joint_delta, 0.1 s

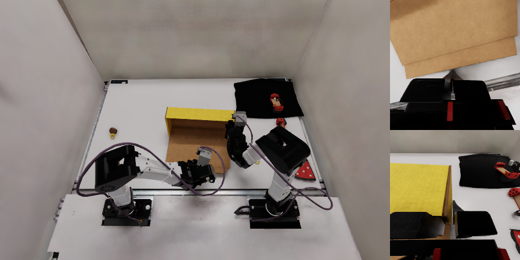R joints 35 102 26 62 37 9, 377 -159 84, 98 -5 -19, -5 -100 -1, 8. L joints -76 96 47 -22 -36 -48, 149 26 22, 64 -12 -76, -32 -94 -12, 0. Camera -209 2 946, 54 2 -84, 1 -100 -2

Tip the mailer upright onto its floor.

R502500501485482500492 L537489544500495497500
